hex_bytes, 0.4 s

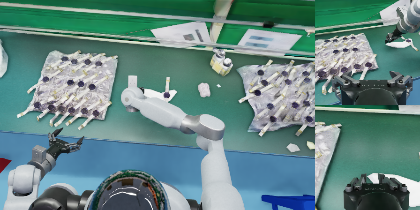R -95 1221 574, 0 84 54, 100 1 -1, 31. L -353 1067 289, 28 60 75, 93 0 -36, 102. Camera 1246, 1 93 37, 100 -1 0

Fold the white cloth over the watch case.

7DA8058488088087ECFFF800800800800800800000
